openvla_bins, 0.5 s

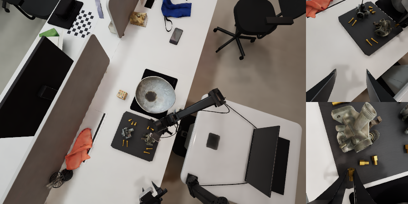R 31 198 887, -30 47 83, -82 -58 3, 14. L -26 483 715, -39 -39 84, 82 -56 12, 60. Camera 967, 1 -20 -98

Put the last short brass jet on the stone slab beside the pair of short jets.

125 135 139 130 125 128 0 128 128 128 128 128 128 175
